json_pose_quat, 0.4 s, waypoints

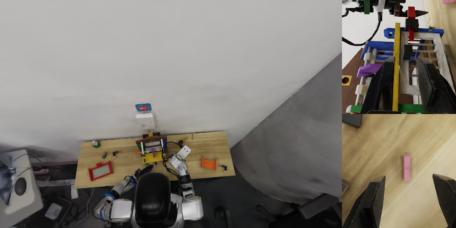R 265 -124 67, 27 -26 -93, -70 -72 0, 48. L 207 50 113, 61 -79 0, 0 0 -100, 21. Camera 30 -40 1205, 43 -2 -90, -1 -100 2
{"right": {"position": [0.265, -0.124, 0.067], "rotation": [0.069, 0.910, -0.369, 0.176], "gripper": 0.048}, "left": {"position": [0.207, 0.050, 0.113], "rotation": [0.228, -0.227, 0.670, -0.669], "gripper": 0.021}}

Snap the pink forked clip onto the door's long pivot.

{"right": {"position": [0.275, -0.134, 0.020], "rotation": [0.075, 0.908, -0.376, 0.172], "gripper": 0.026}, "left": {"gripper": 0.022}}
